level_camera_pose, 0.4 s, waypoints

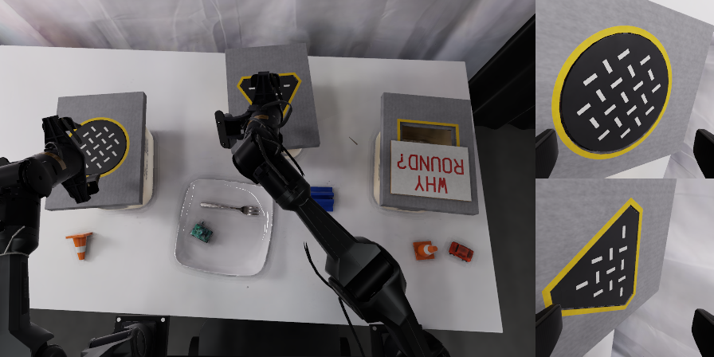R -1 628 358, 9 63 77, -6 -77 63, 99. L -383 631 242, -12 84 53, -21 -54 81, 99. Camera 859, -1 96 29, 100 1 0
R500657340509563577494423563099 L404658311488584553479446581099

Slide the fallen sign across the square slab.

R499656338507563577494423563100
